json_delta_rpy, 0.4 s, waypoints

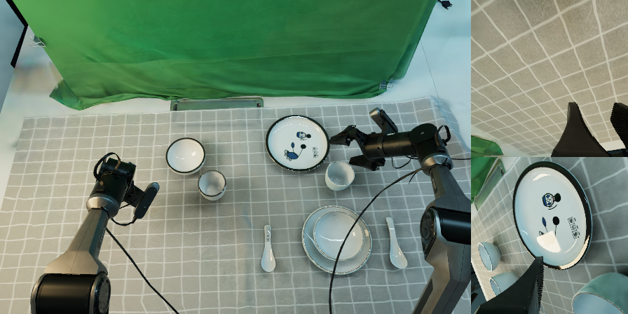R 482 -238 82, 27 63 -73, -29 -67 -68, 93. L 345 363 104, 15 33 -93, -90 44 2, 35. Camera 30 37 971, 44 2 -90, 1 -100 -2

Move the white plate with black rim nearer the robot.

{"right": {"position": {"x": 6.3, "y": -0.9, "z": -8.6}, "rotation": {"roll": 0.6, "pitch": -0.9, "yaw": -0.6}, "grip": 0.95}, "left": {"position": {"x": 0.2, "y": 0.1, "z": 0.2}, "rotation": {"roll": 0.0, "pitch": -0.1, "yaw": 0.0}, "grip": 0.36}}
